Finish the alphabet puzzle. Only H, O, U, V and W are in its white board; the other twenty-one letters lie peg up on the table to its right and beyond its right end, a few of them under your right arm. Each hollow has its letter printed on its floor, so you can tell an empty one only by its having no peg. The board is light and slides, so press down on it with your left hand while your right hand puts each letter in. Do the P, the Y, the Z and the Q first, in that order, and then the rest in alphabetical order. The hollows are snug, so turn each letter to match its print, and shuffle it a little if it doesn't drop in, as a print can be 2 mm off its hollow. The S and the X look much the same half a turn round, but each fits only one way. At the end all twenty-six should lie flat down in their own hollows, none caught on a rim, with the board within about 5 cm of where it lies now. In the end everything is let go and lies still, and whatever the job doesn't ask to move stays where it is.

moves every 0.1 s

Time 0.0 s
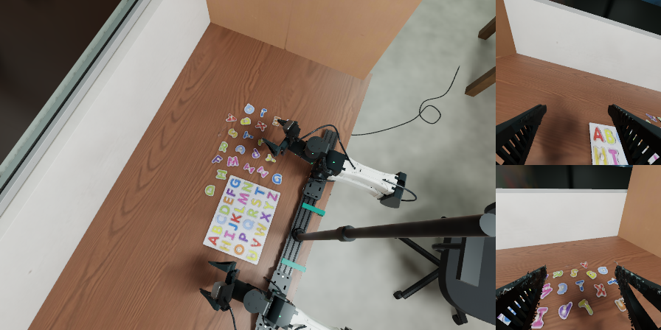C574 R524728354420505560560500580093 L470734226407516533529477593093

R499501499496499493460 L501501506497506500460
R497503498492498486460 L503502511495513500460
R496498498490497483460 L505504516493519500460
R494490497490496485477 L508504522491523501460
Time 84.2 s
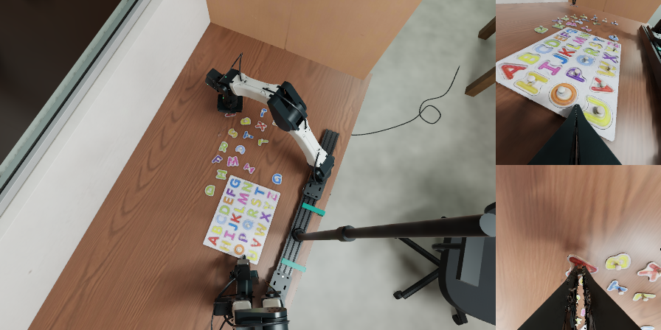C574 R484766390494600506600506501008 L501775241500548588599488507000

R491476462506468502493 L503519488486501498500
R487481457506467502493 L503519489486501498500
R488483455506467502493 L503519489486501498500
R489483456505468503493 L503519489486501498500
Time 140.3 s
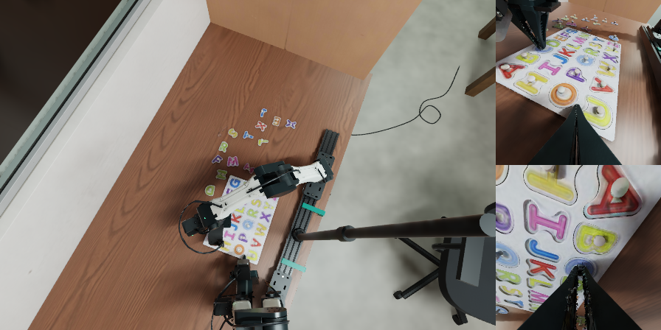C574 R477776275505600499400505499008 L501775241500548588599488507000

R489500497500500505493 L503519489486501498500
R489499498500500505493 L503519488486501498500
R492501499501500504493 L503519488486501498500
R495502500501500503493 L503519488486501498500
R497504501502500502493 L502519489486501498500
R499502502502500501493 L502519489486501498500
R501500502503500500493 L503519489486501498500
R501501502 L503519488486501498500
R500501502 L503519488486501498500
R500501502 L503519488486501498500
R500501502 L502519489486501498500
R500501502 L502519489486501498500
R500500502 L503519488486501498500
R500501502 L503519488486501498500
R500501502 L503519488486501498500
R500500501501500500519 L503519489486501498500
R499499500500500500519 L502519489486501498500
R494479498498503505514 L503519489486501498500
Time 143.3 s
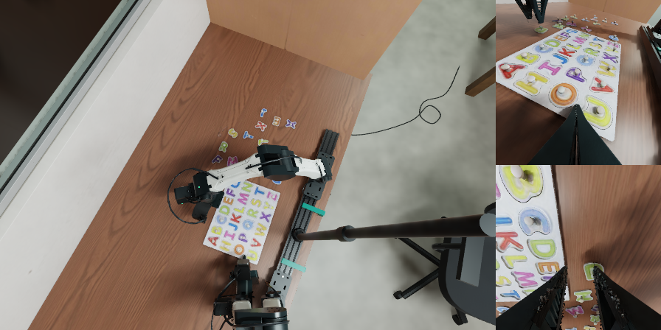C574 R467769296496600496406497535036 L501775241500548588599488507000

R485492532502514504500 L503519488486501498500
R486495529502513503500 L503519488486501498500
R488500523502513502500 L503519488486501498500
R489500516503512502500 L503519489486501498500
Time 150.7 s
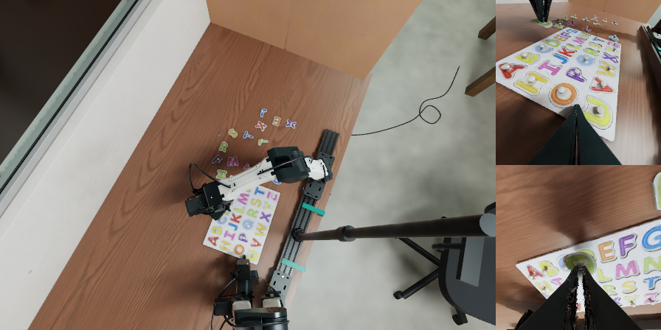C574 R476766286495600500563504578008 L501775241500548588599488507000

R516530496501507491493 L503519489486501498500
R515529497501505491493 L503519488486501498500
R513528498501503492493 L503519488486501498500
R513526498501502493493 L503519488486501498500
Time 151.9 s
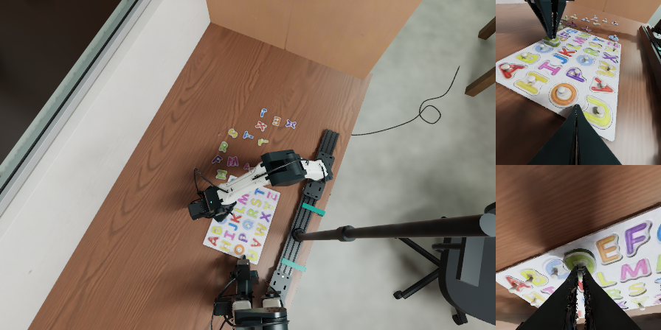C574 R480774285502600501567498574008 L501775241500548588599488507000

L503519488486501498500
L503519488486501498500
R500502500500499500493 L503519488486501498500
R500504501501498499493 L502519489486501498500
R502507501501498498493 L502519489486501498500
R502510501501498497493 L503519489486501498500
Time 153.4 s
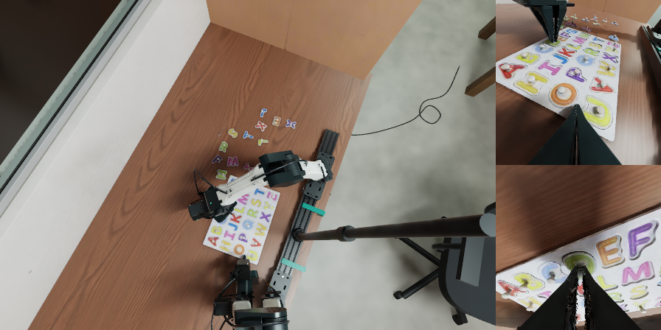C574 R481776285504600501566496575008 L501775241500548588599488507000

L503519488486501498500
L503519488486501498500
L503519488486501498500
R498500501501499501493 L503519489486501498500
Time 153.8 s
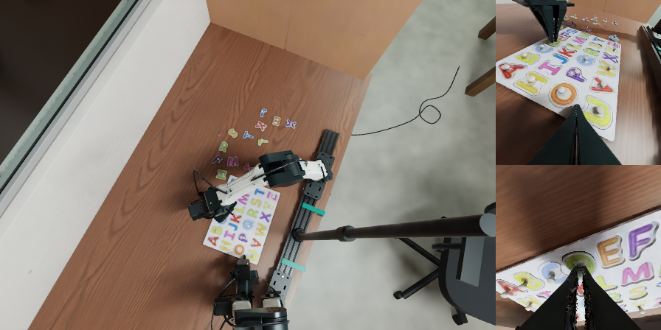C574 R481776285504600501565496576008 L501775241500548588599488507000

R496499502502499502493 L502519489486501498500
R493500501501500503493 L503519489486501498500
R490500499500500504493 L503519488486501498500
R490502500501500505493 L503519488486501498500
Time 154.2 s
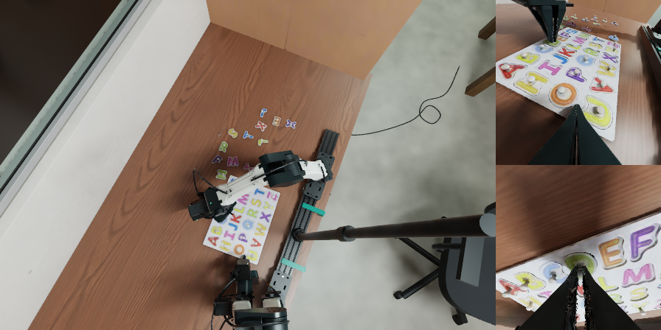C574 R480776285503600501565497576008 L501775241500548588599488507000

R490504500501500504493 L503519488486501498500
R494505501501500502493 L502519489486501498500
R497505501501501500493 L503519489486501498500
R499506501501501499493 L503519489486501498500
R500503501 L503519488486501498500
R502500501 L503519488486501498500
L503519488486501498500
L503519489486501498500
L503519489486501498500
L503519489486501498500
L503519488486501498500
L503519488486501498500
L503519488486501498500
L503519489486501498500
R500499500500500500520 L503519489486501498500
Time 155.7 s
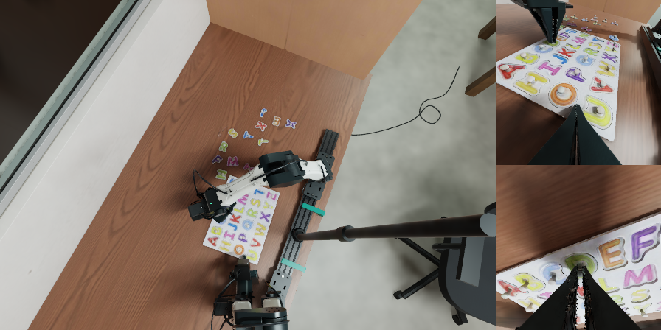C574 R480777285502600501564498576010 L501775241500548588599488507000

R499499500500500500520 L503519489486501498500
R495480499498497505514 L503519488486501498500
R490461498496494510500 L503519488486501498500
R492451502497490510511 L503519489486501498500
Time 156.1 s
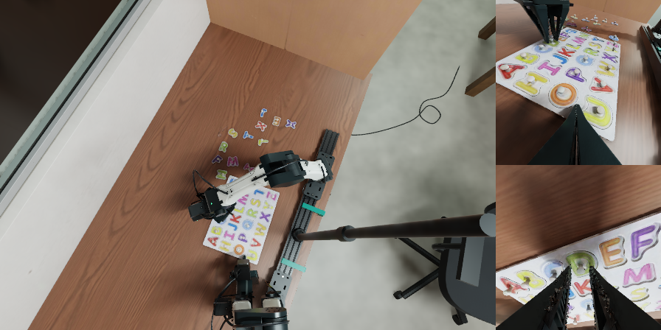C574 R480774284501600500563499578029 L501775241500548588599488507000

R494444505497487509511 L503519489486501498500
R499453516498485508505 L503519489486501498500
R501463525498485508500 L503519488486501498500
R508472535499485508500 L503519488486501498500
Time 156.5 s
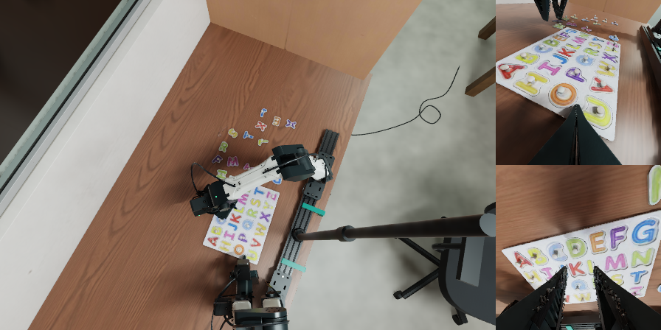C574 R483764288498600499552502585037 L501775241500548588599488507000

R512479542500486507500 L503519488486501498500
R510483539500487507500 L503519489486501498500
R510484539501488507500 L503519489486501498500
R511485540501488507500 L503519489486501498500
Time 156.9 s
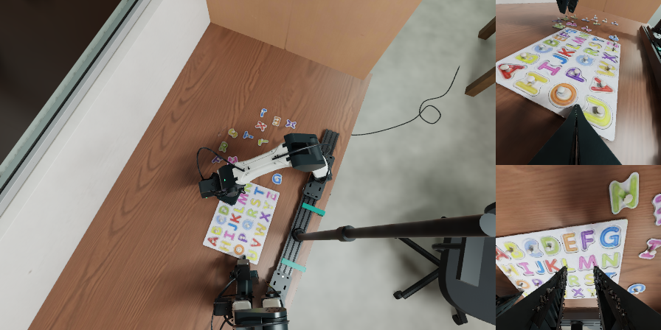C574 R489762300497600499543502590037 L501775241500548588599488507000

R512486543501488507500 L503519488486501498500
R505487532501490507500 L503519488486501498500
R506489532502490507500 L503519488486501498500
R508491535502490507500 L503519489486501498500
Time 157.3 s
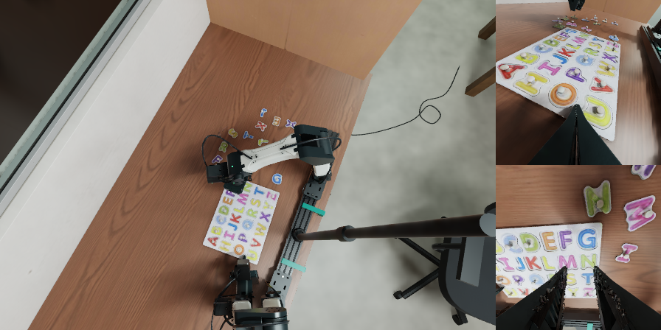C574 R494762310495600500536502593037 L501775241500548588599488507000

R513491543503490507500 L503519489486501498500
R507489533502491507500 L503519489486501498500
R508490532503490506500 L503519488486501498500
R510492536503489506500 L503519488486501498500
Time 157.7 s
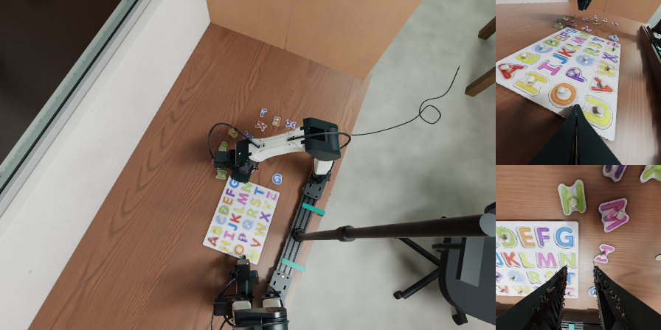C574 R499763321494600500530502595037 L501775241500548588599488507000

R514493543504489506500 L503519489486501498500
R508491534504490506500 L503519489486501498500
R508491533504489506500 L503519489486501498500
R510493536504489506500 L503519488486501498500
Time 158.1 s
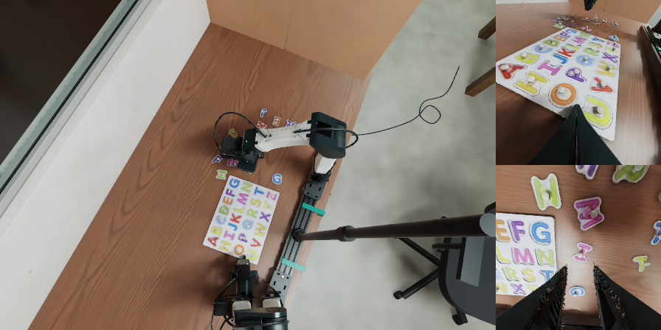C574 R504763332492600502523500597037 L501775241500548588599488507000

R515494543505489505500 L503519488486501498500
R510492534505490505500 L503519488486501498500
R511492534505489504500 L503519489486501498500
R513493537505489504500 L503519489486501498500
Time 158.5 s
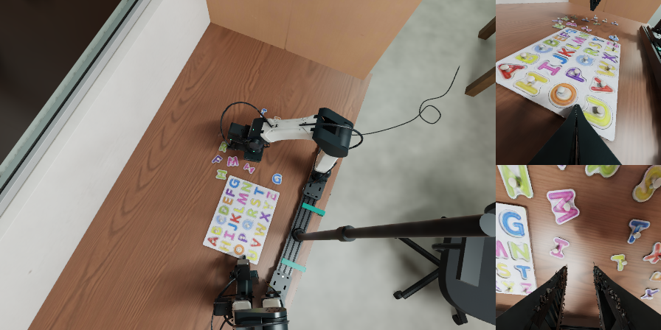C574 R509764342492600504517498599037 L501775241500548588599488507000

R516494543506488504500 L503519489486501498500
R512494534505489504500 L503519488486501498500
R512493534505488503500 L503519488486501498500
R514494537505488503500 L503519488486501498500
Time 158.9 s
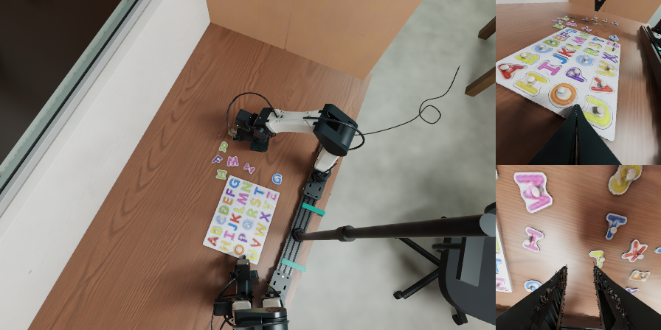C574 R515764353492600505510496599037 L501775241500548588599488507000

R518494543506488503500 L503519489486501498500
R514495533505489502500 L503519489486501498500
R515496533505489501500 L503519489486501498500
R516498536505488501500 L503519488486501498500
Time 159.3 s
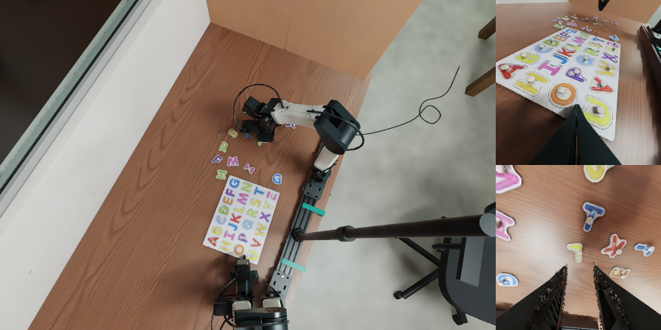C574 R520765364492599507503493600037 L501775241500548588599488507000

R520500542505489500500 L503519488486501498500
R515501534504489500500 L503519489486501498500
R514501534504488500500 L503519489486501498500
R515499539504488500500 L503519488486501498500
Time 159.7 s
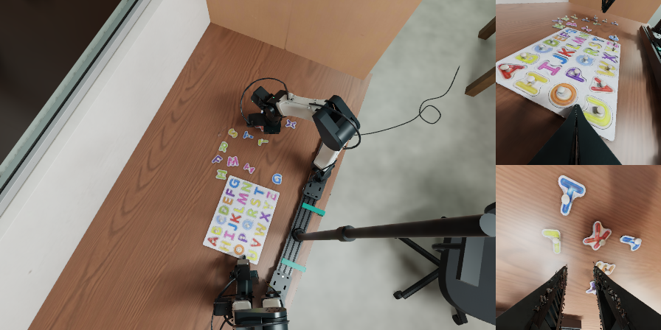C574 R527767373494599508495492600037 L501775241500548588599488507000

R516499543505488500500 L503519488486501498500
R514501542504486500500 L503519489486501498500
R513502538503485499500 L503519489486501498500
R511502533502487499500 L503519489486501498500
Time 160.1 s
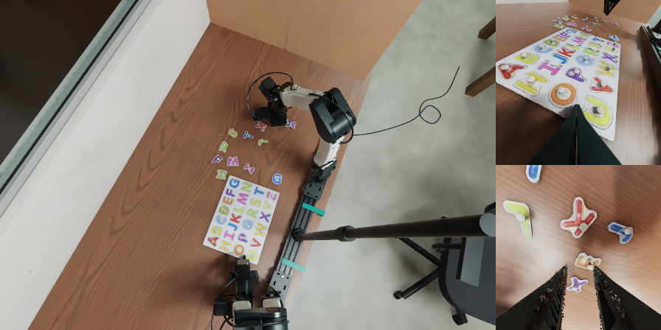C574 R533770383496600506485493599037 L501775241500548588599488507000

R508504525501487500500 L503519488486501498500
R505505519501488500500 L503519488486501498500
R504506515500489500500 L503519488486501498500
R502504515500491500500 L503519489486501498500
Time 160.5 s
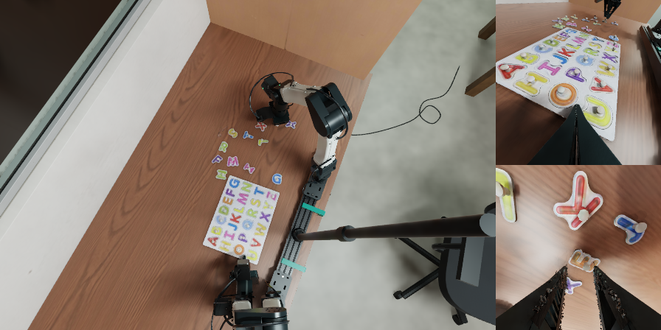C574 R536774385499600502475497597037 L501775241500548588599488507000

R501502514501494501500 L503519489486501498500
R500501512501496501500 L503519489486501498500
R500501510 L503519488486501498500
R500502510501499501500 L503519488486501498500
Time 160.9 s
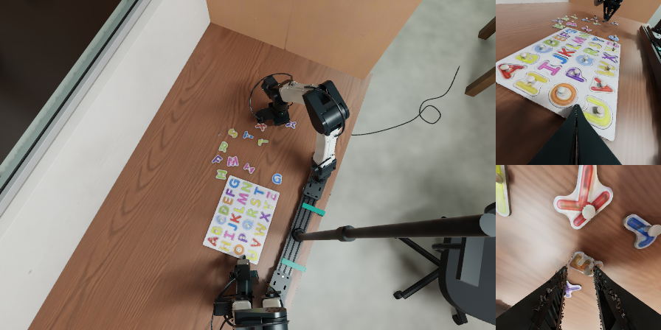C574 R537777385500600500471500596037 L501775241500548588599488507000

R500501510 L503519488486501498500
R500500510 L503519489486501498500
R499497511 L503519489486501498500
R499496511 L503519489486501498500
R499496511 L503519488486501498500
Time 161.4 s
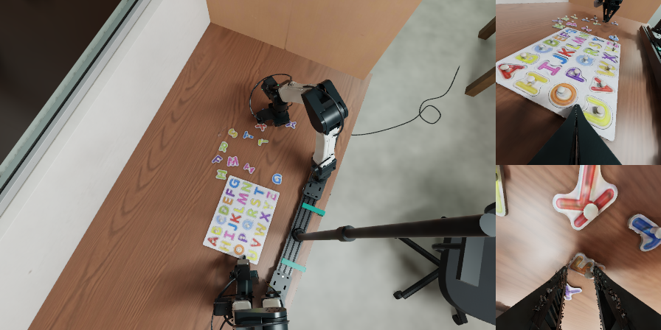C574 R537778385501600499471501596037 L501775241500548588599488507000

R499496511 L503519488486501498500
R499496510 L503519489486501498500
R498497507 L503519489486501498500
R499498504 L503519489486501498500
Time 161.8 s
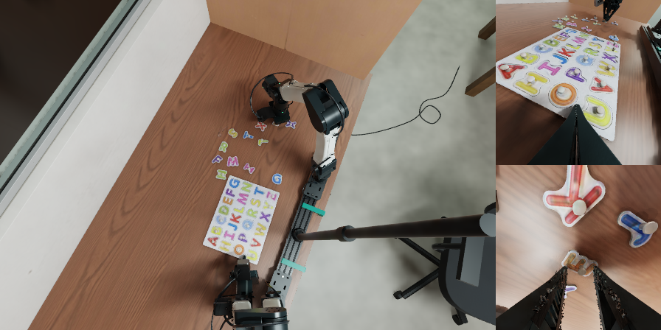C574 R537777387500600501471499596037 L501775241500548588599488507000

R499499502 L503519488486501498500
L503519488486501498500
L503519488486501498500
L503519489486501498500
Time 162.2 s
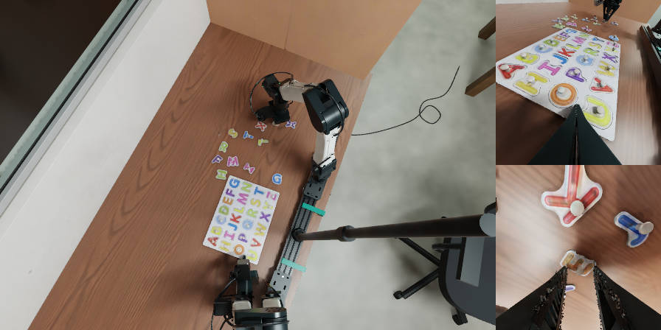C574 R537777387499600501471498596037 L501775241500548588599488507000

L503519489486501498500
R500500500499500500463 L503519489486501498500
R501501500499500499463 L503519488486501498500
R500500499499500500487 L503519488486501498500
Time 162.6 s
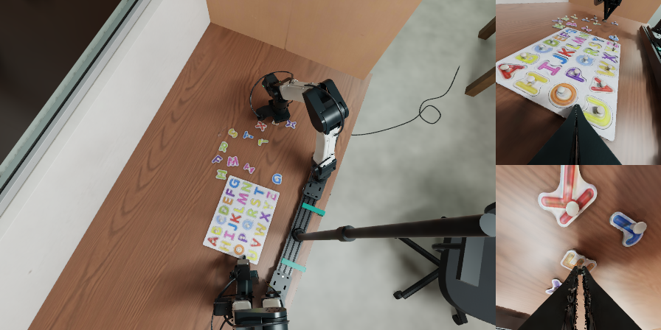C574 R537777388499600502471498596008 L501775241500548588599488507000

R501501497499500499493 L503519488486501498500
R498484503504503503493 L503519489486501498500
R494468508510505506493 L503519489486501498500
R491461506511512508493 L503519489486501498500
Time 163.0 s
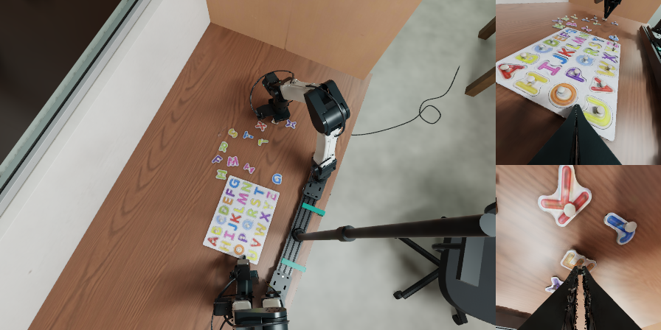C574 R536773390497600506472493596008 L501775241500548588599488507000

R489461501510519508493 L503519488486501498500
R486473486504524507493 L503519488486501498500
R484481474500526506493 L503519489486501498500
R480487463498525505493 L503519489486501498500
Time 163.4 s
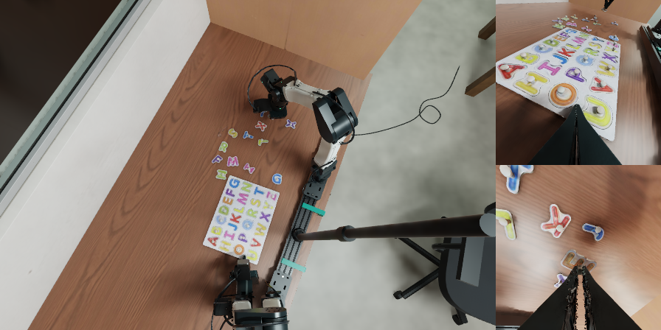C574 R531764388491598515492485599008 L501775241500548588599488507000

R480493456497524505493 L503519489486501498500
R482496456496522504493 L503519488486501498500
R483497456496522503493 L503519488486501498500
R483498457496521503493 L503519488486501498500
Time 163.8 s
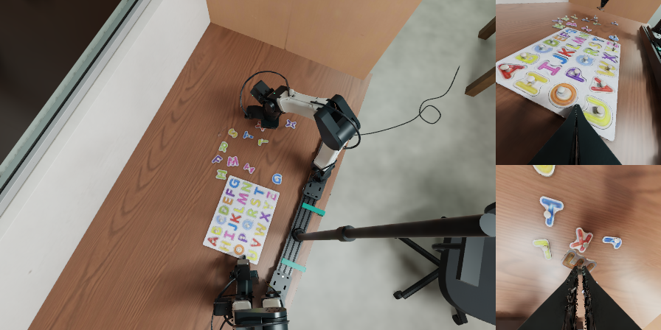C574 R523763376489599513509488599008 L501775241500548588599488507000

R482498455496521504493 L503519489486501498500
R489499464496518503493 L503519489486501498500
R490498464496518502493 L503519489486501498500
R488499461495518502493 L503519488486501498500
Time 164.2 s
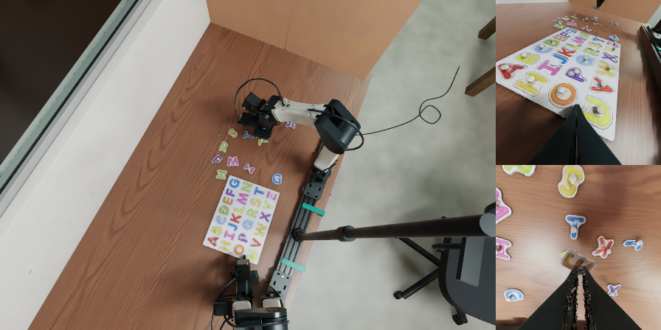C574 R516763365487599511524492597008 L501775241500548588599488507000

R485499455495518502493 L503519488486501498500
R490499464496517502493 L503519488486501498500
R491499464495518501493 L503519489486501498500
R490498462495518501493 L503519489486501498500
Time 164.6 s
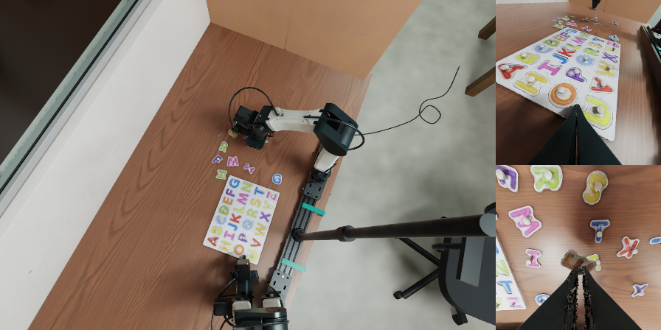C574 R510763354487599509536496593008 L501775241500548588599488507000

R486498457495519501493 L503519489486501498500
R489498466496517501493 L503519488486501498500
R487498467495517501493 L503519488486501498500
R484498465495518500493 L503519489486501498500
